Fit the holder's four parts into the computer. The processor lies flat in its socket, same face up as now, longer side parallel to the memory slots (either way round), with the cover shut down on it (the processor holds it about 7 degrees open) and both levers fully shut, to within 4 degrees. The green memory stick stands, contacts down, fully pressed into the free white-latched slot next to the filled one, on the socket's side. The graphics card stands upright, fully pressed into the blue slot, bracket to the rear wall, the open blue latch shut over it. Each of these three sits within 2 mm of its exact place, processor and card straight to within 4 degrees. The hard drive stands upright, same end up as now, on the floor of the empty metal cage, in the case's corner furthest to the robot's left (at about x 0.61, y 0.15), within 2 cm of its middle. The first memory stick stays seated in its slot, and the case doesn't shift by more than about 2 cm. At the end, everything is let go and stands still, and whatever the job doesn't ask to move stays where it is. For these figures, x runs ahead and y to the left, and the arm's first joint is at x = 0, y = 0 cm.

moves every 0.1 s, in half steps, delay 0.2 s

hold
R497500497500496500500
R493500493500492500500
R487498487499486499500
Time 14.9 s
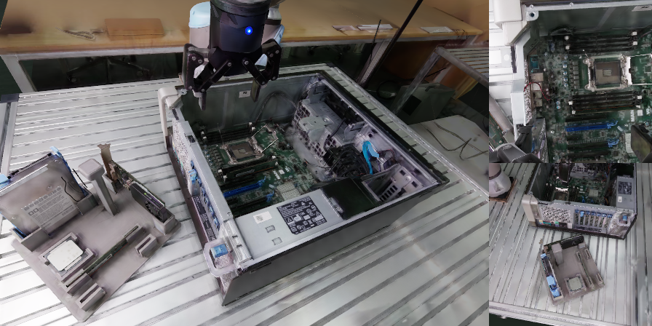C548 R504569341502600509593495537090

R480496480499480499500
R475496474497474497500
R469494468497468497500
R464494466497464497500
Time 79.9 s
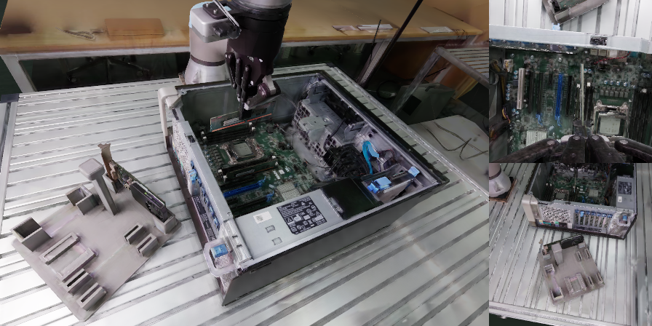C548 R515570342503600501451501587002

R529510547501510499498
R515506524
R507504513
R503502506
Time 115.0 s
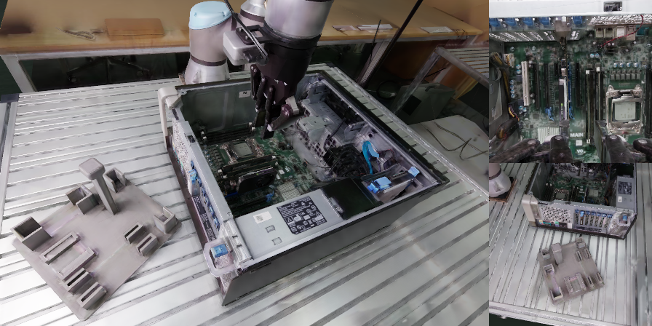C548 R521575336500600503458497591027

hold
hold
hold
hold
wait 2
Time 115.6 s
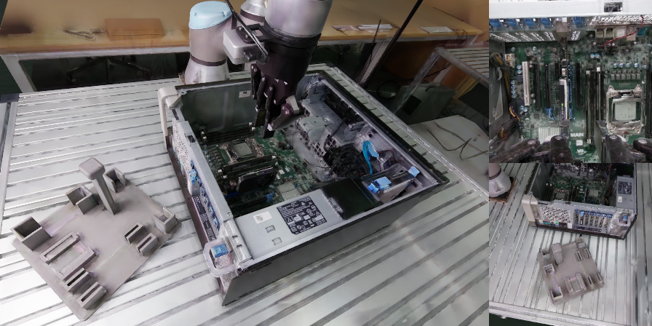C548 R521575335500600503458497591027

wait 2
R485500487
R443504453503498494500
R384510412503498489500
R326516379503498483500
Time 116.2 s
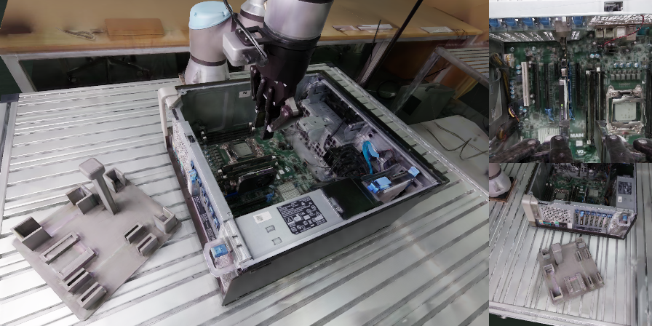C548 R519576334501600504458497591027

R295522373503498480500
R309520393502498482500
R357514425500500486500
R409508455500500492500
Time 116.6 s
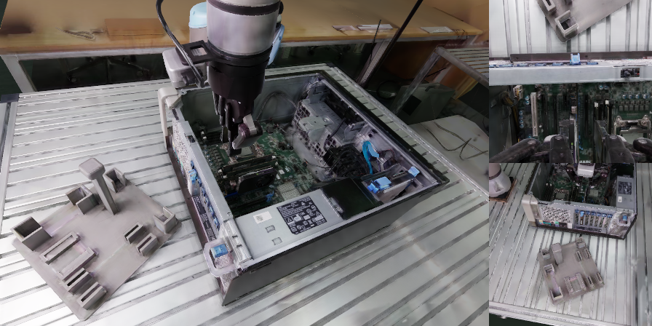C548 R501578321507600505458498591027

R449504477
R475500488
R489498494
R494498497
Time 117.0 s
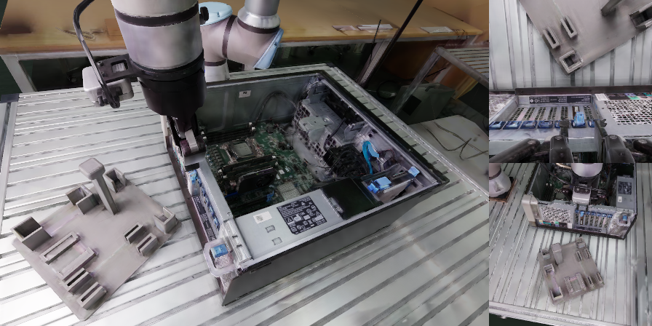C548 R490579316511599505458500591027

hold
hold
hold
hold
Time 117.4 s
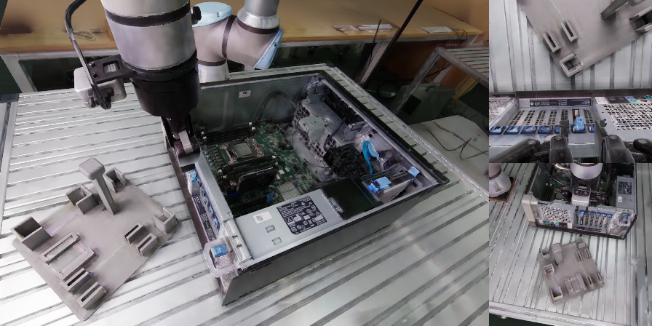C548 R489579316511599505458500591027

hold
R503510500500500500473
R503522500500500500473
R503522500500500500473
R501530501
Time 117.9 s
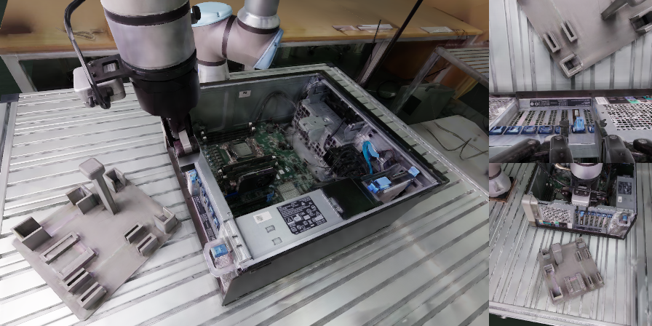C548 R489579315511599505458500591027

R501532501500500500483
R501530501
R501530501
R501530501
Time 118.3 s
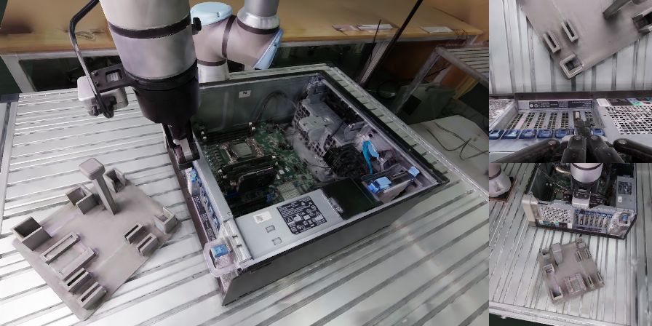C548 R489582315511599505458500591000

R501528501
R501526501
R501524501
R503522503
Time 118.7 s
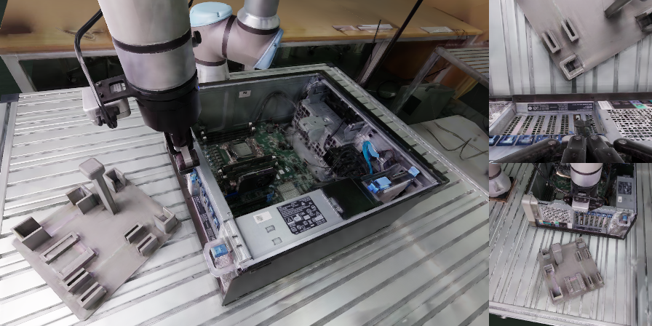C548 R489585315511599505458500591000

R503522503
R503520503
R501518501
R501516501
